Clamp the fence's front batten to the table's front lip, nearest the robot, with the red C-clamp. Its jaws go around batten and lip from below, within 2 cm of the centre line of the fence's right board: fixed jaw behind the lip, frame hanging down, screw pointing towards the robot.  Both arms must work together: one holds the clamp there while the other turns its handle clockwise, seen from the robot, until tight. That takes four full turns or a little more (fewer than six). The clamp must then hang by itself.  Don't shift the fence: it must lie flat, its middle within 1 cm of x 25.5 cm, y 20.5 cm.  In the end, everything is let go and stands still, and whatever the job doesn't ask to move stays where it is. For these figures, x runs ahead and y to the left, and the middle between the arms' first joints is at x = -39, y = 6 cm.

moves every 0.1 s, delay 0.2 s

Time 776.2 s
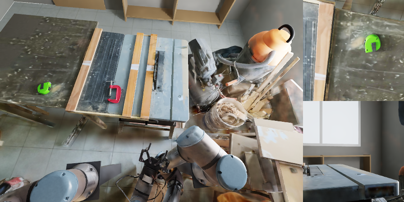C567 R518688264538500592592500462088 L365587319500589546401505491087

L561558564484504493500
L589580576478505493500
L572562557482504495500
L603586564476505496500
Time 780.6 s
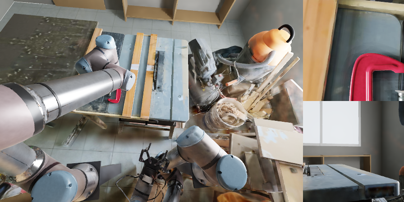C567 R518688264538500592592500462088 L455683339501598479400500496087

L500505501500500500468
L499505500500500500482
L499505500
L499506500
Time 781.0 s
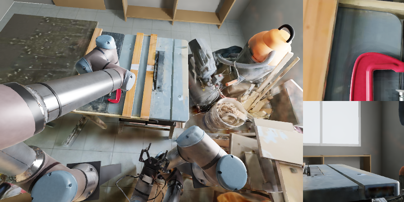C567 R518688264538500592592500462088 L455684339501598479400500496047

L499506499
L499506500
L499506499
L499506500
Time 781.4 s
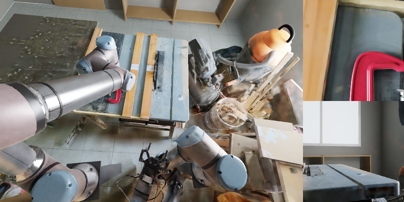C567 R518688264538500592592500462088 L455685339501598479400500496046

L499506500
L499506500
L499506499
L499506499
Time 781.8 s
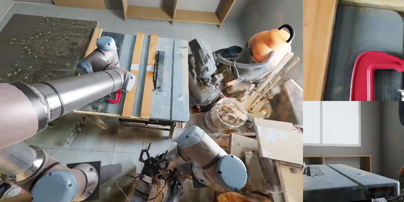C567 R518688264538500592592500462088 L455685339501598479400500496046

L499505499
L499504499
L499503500
L499503500
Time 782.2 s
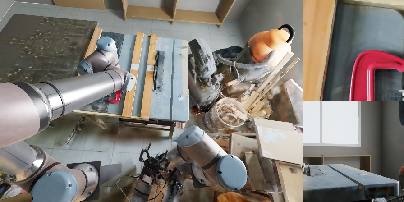C567 R518688264538500592592500462088 L455686339501598479400500496046

L499502500
hold
hold
L500500500500500500460
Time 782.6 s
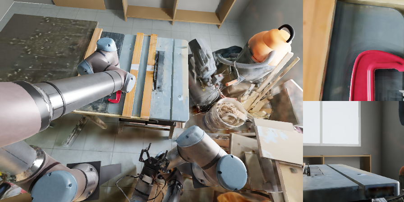C567 R518688264538500592592500462088 L455687339501598479400500496046

L500499500500500500460
L500499500500500500460
hold
L500499500500500500463
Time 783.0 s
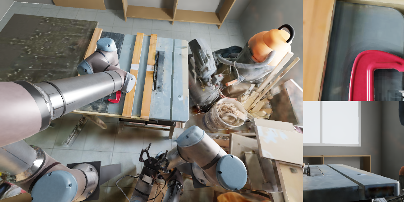C567 R518688264538500592592500462088 L455687339501598479400500496032

L500499500500500500473
L500499500500500500473
L500499500500500500473
L501492500
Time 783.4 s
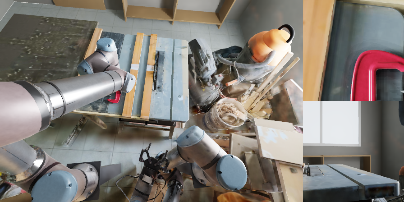C567 R518688264538500592592500462088 L455687339501598479400500496027

L501485501
L501468501
L501453502
L501436501
L501423501
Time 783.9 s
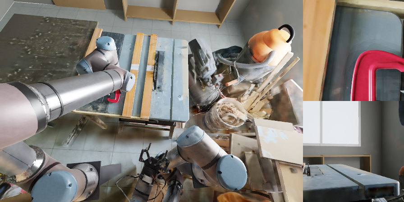C567 R518688264538500592592500462088 L455683339500598479400500496027

L501437501
L501454501
L501473500
L501486501
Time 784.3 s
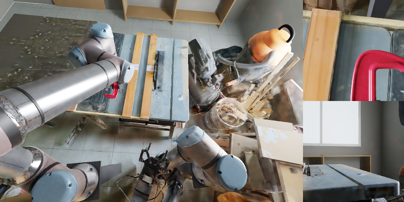C567 R518688264538500592592500462088 L455667339501598479400500496027

L501494501
hold
L501503501
L500505500
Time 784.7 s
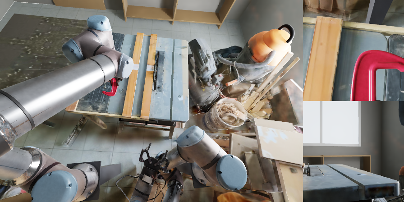C567 R518688264538500592592500462088 L455662339501598479400500496027

L500505500
L500505500
L499505499
L499504499
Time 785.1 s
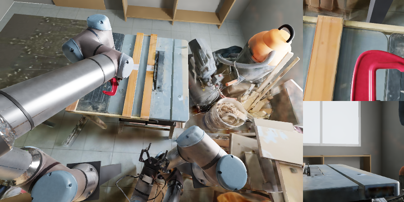C567 R518688264538500592592500462088 L455662339501598480400500496027

L499502499
hold
hold
hold
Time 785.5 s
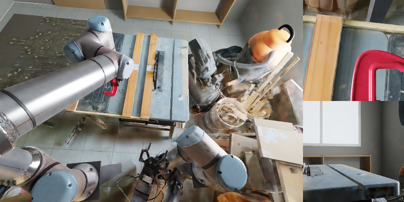C567 R518688264538500592592500462088 L455664339501598479400500496027

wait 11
L504502494498498499490
L515505477492492498490
L529507452484483496490
L544509424474474495490
L556506401465465495490
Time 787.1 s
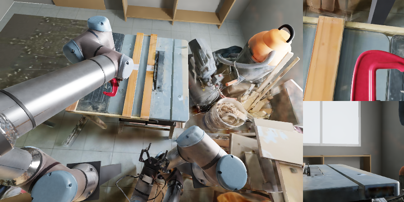C567 R518688264538500592592500462088 L457664337503597476400501493027

L563499387458458497490
L550497409465466499490
L549490410462465502490
L546485418462467504490
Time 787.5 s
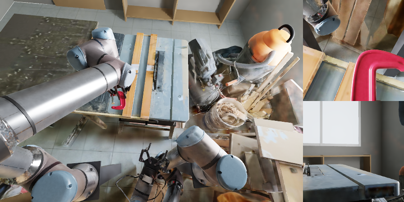C567 R518688264538500592592500462088 L470665314517586453407499464027

L542482424463469506490
L534484439469475506490
L523488458478483505490
L514493475486490503490
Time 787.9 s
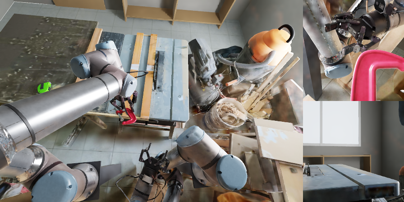C567 R518688264538500592592500462088 L480661295530570435419482444027

L507496486492495502490
L503499492496497501490
L501500495
L500501497
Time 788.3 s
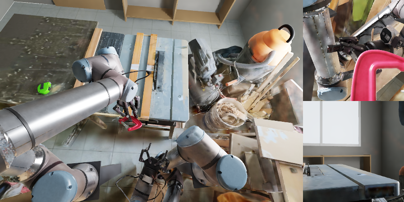C567 R518688264538500592592500462088 L484659289533564431425474440027

L500501498
hold
hold
hold
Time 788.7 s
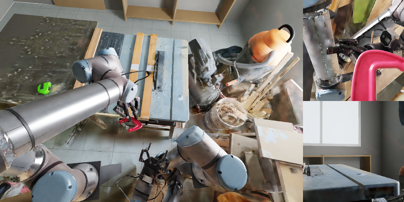C567 R518688264538500592592500462088 L484660288534563430426473439027

hold
R500501500492500482460 L501499500495495498490
R500501500485500463460 L502499499490490496490
R500500500478500446460 L503499497484485494490
R500500500474500434490 L503500496481481493490
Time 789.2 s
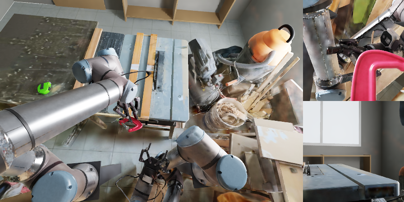C567 R518688264538500592592487462083 L484659288537561430427472438027

R500500500472500428467 L504500496479479492490
R500500500471500426481 L504501496479478492490
R500500500470500424500 L504501497478477492490
R500500500470500424500 L504501497479477492490
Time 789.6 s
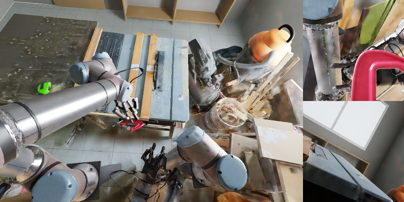C567 R518688264538500592573438470048 L485659287550548428435466432027

R500500500469500423500 L504502497479476492490
R500500500469500423500 L504502497479476492490
R500500500469500423500 L504503496479476492490
R500500500469500424500 L505504496479475492490
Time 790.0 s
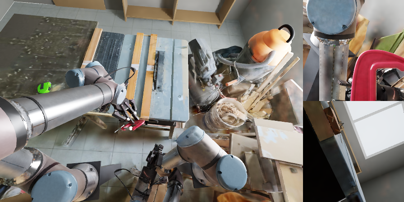C567 R518688264538500592520402491045 L486660286566532432446458427027

R500500500469500424500 L505505496479475492490
R500500500469500424500 L505505496479475493490
R500500500469500424500 L505506496479475493490
R500500500469500423500 L505506496479475494490
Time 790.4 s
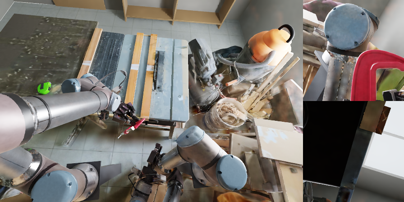C567 R518688264539500592458411517045 L487660285581516443458448426027

R500500500469500423500 L505508495479476495490
R500500500469500423500 L505509495478476495490
R500500500469500423500 L505512494478476496490
R500500500469500424500 L505514493477477497490
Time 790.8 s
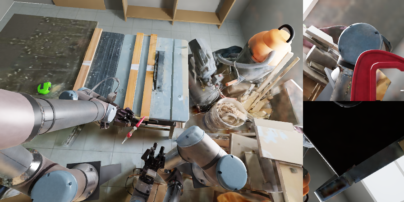C567 R518688264538500592415460535045 L489662284591503459470437428027

R500500500471500427500 L505518492478478499490
R500500500472500431500 L505520492479480500490
R500500500477500442500 L504519493482483501490
R500500500479500448500 L504520493484485502490
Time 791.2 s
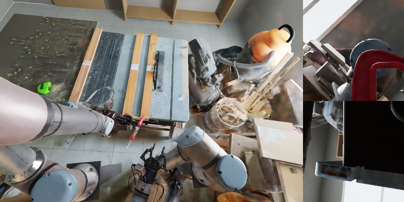C567 R518688264538500592411526537045 L490665282597495477481425437027

R500500500481500453500 L505521494485486502490
R500500500482500454500 L505522494485487502490
R500500500485500461500 L505520495488489502490
R500500500485500461500 L505521496487490502490
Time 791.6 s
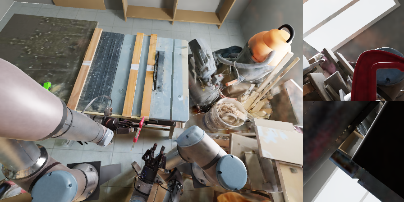C567 R518688264538500592432567528045 L491670280599494490489417445027

R500500500485500461500 L505521496486491502490
R501500500484500459500 L505522496485491502490
R501500500485500463500 L504520497486493502490
R501500500484500461500 L504521497485494502490
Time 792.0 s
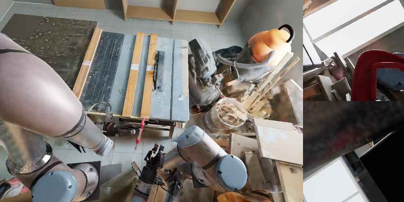C567 R518688264538500592461591516045 L493675279600495500496410456027

R500499500484500459500 L505522497484494502490
R500499500483500456500 L505523497482494501490
R500499500486500464500 L504519498485496501490
R500499500485500462500 L504519498484496501490
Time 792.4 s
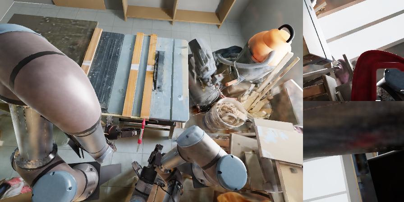C567 R518688264538500592493600503045 L494680278600497506499405468027

R500499500485500461500 L504520498484496501490
R500500500483500457500 L505522498482496500490
R500500500486500464500 L504518498485497500490
R500500500486500463500 L504519499485497500490
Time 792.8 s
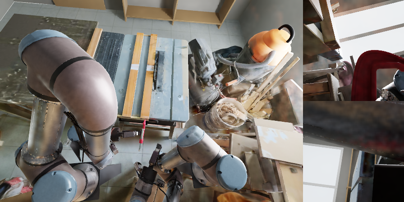C567 R518688264538500592521597491045 L495684278600498509500402479027

R500499500485500462500 L504520499484497499490
R500499500484500459500 L505522499483497499490
R501499500486500464500 L504519499485497499490
R500499500483500456500 L503520499489499500490
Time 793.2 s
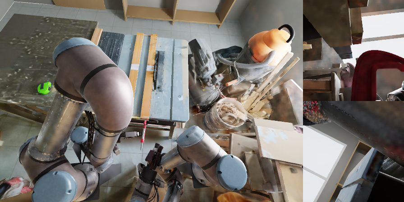C567 R518688264538500592550584479045 L496689278599499512500400492027

R500500500480500448500 L501521499493500500490
R500500500483500456500 L501517500497501500490
R500500500480500449500 L500519500499503500490
R500500500478500445500 L500520500499504500490
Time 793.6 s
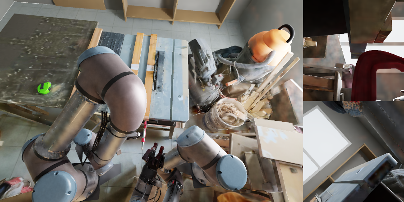C567 R518688264538500592579552467045 L497694277599500512500400501027

R500499500482500454500 L500517500500503500490
R500499500487500466500 L499519500500505500490
R500499500492500479500 L499520500500506500490
R500499500496500489500 L499517500500505500490
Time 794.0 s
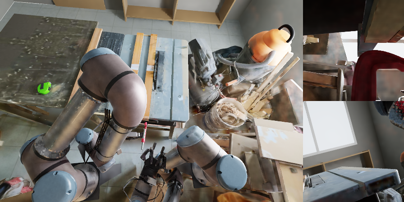C567 R518688264538500592591517462045 L497697277600500510500400501027

R500499500498500495500 L499519501500505500490
L499521501500504500490
L499517501
L499519501
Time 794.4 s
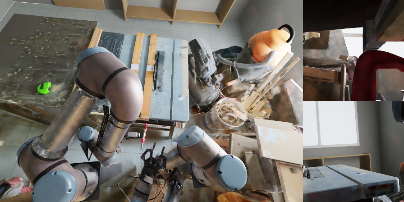C567 R518688264538500592592506462045 L497701277600500505500400501027

L499520500
L500517500
L500519501
L500520501
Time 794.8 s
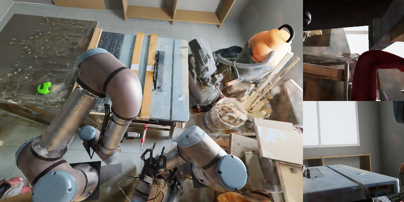C567 R518688264538500592592506462045 L496706278600500504500400501027

L500517501
L500518503
L500519505
L500515505500499500490
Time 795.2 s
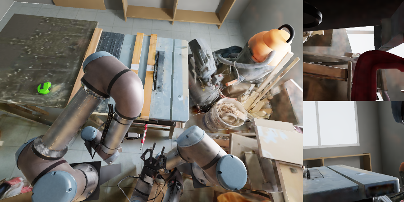C567 R518688264538500592592508462045 L497710278600500504500400501027

L501513509
L501510512500497500490
L501508513
L501506515499497500490
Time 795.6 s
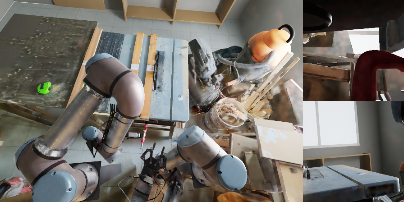C567 R518688264538500592592507462045 L497713279600500504500400500027

L501504515499496500490
L501503515499496500490
L502501514500496500490
L502500513500497500490
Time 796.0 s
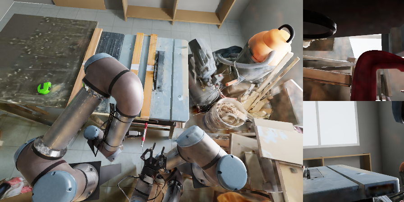C567 R518688264538500592592507462045 L497715282600500507500400501027

L501500512
L501500512500498500490
L501500511
L501500510
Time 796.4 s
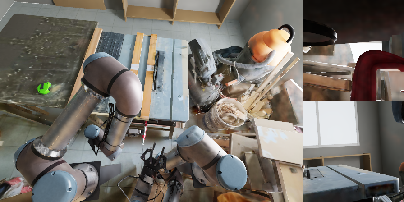C567 R518688264538500592592507462045 L497715285600500510500400501027

L501500509500498500490
L501499507
L501499506
L501499506
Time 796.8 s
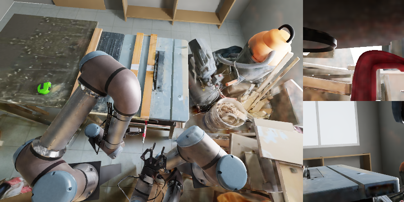C567 R518688264538500592592507462045 L497715287599500511500400501027

L501498505
L501498505
L500498505
L500498505
